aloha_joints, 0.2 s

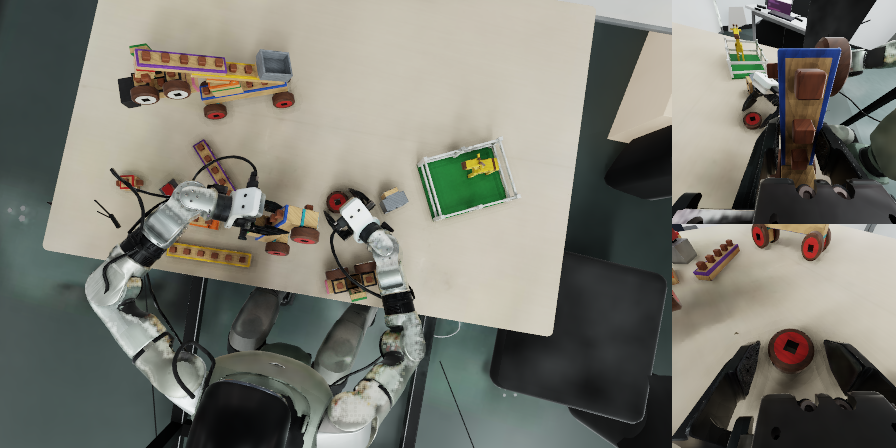R joints -47 -32 37 25 33 18 32, 379 -32 24, 48 72 -50, 83 -55 -1, 71. L joints -80 72 -66 7 -76 22 -58, 299 54 184, 4 -91 -41, -97 -14 20, 31. Camera 268 -50 935, 7 1 -100, 25 -97 0
[-1.391, 1.248, -1.156, 0.115, -1.328, 0.393, -1.015, 0.38, -0.825, -0.562, 0.644, 0.434, 0.569, 0.319, 0.565, 0.86]

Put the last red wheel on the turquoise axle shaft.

[-1.391, 1.248, -1.156, 0.115, -1.328, 0.393, -1.015, 0.00, -0.835, -0.526, 0.657, 0.500, 0.544, 0.275, 0.571, 0.88]
